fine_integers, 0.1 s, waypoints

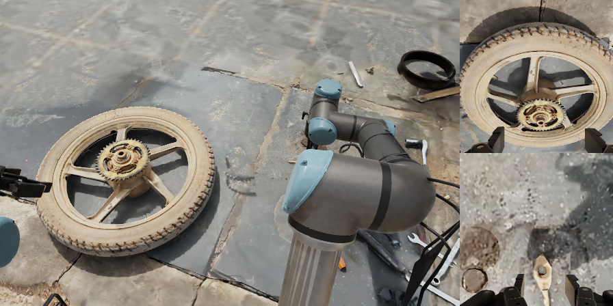R 731 -267 50, 0 0 -100, -99 10 0, 50. L 331 421 352, 55 -16 -82, 29 96 0, 87. Camera -29 -69 966, 63 7 -78, 12 -99 0
73091,-26712,5021,-21047,23309,-83,4994,33110,42060,35197,3677,25126,-1126,8721

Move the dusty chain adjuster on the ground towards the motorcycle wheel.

73176,-26829,2366,-21275,23106,-74,4961,33106,42075,35208,3730,25269,-1093,8720
